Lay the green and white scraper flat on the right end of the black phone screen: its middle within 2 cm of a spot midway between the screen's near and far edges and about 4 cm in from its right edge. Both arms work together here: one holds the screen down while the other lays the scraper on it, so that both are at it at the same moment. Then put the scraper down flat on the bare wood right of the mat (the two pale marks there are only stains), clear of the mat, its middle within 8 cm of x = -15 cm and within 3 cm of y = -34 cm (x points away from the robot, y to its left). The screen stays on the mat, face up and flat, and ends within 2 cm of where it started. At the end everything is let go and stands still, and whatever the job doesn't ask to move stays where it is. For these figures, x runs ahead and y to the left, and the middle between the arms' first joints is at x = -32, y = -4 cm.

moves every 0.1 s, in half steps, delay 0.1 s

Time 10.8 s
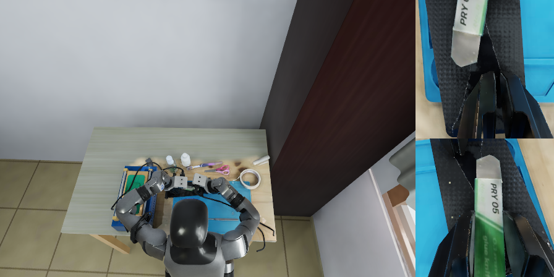C557 R480779363423562513519503598020e541754323 L463781360540592499496501400004e419734326

R502504505 L496512494
R502504505 L496512494
R503504503 L496512494
R505504504 L496512494
R505504504 L496512494
R505504504 L496512494
R505504504 L496512494
R505504504 L496512494
R504504506 L496512494
R505504504 L496512494
R505504504501504498521 L496512494
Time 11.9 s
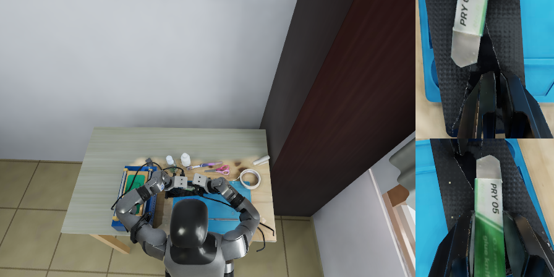C557 R480779363423562513519503598020e541754323 L463781360540592499496501400004e419734326

R505504504501504498521 L496512494
R506504507501504498514 L496512494
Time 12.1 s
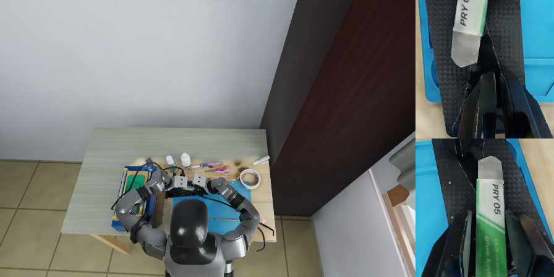C557 R479779363422562512518503598032e541754323 L463781360540592499496501400004e419734326

R509506510499506497500 L496512494
R509506510500506496500 L496512494
